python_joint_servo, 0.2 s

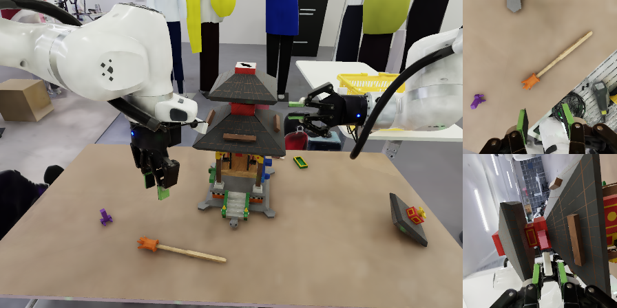R joints 0 -9 4 -137 95 103 -28, 491 -128 303, 14 98 -10, -15 -8 -99, 25. L joints -41 -26 5 -139 1 107 5, 308 184 191, -11 4 -99, -66 -75 4, 50. Camera -101 18 577, 82 1 -57, 3 -100 2
right.servo_j([0.006, -0.164, 0.064, -2.393, 1.650, 1.806, -0.488])
right.gripper.move(0.025)
left.servo_j([-0.713, -0.451, 0.084, -2.425, 0.015, 1.873, 0.093])
left.gripper.move(0.050)

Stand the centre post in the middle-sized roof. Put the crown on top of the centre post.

right.servo_j([0.007, -0.281, 0.082, -2.463, 1.577, 1.893, -0.301])
left.servo_j([-0.683, -0.464, 0.087, -2.468, -0.028, 1.899, -0.015])
